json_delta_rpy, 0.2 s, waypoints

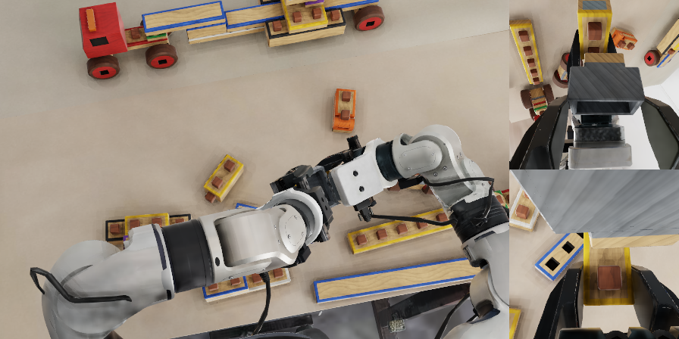R 308 -95 111, 1 74 -68, 89 30 34, 31. L 273 -79 200, 47 -38 -80, 88 30 38, 51. Camera 70 17 929, 31 -3 -95, -10 -100 0

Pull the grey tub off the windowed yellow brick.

{"right": {"position": {"x": 1.7, "y": 1.4, "z": -2.3}, "rotation": {"roll": 0.8, "pitch": -0.4, "yaw": 0.4}, "grip": 0.00}, "left": {"position": {"x": -4.0, "y": 3.5, "z": 2.4}, "rotation": {"roll": 1.3, "pitch": 0.5, "yaw": 0.5}, "grip": 0.12}}
